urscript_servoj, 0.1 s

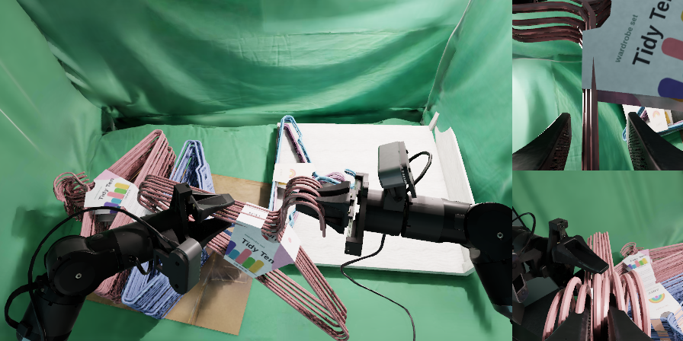R joints 19 73 -86 74 62 -42, 220 -29 489, 22 97 -11, 87 -24 -44, 9. L joints -30 63 -83 -31 56 113, 229 98 435, 48 -79 -38, -37 21 -90, 40. Camera 2 3 910, 54 8 -84, 3 -100 -8
servoj([0.3261, 1.2685, -1.5079, 1.2848, 1.0778, -0.7383]) # right
rq_move(232) # right
servoj([-0.5192, 1.0978, -1.4554, -0.5452, 0.9734, 1.9695]) # left
rq_move(153) # left

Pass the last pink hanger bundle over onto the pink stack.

servoj([0.3261, 1.2685, -1.5070, 1.2848, 1.0778, -0.7381]) # right
rq_move(255) # right
servoj([-0.5290, 1.0893, -1.4356, -0.5513, 0.9342, 1.9696]) # left
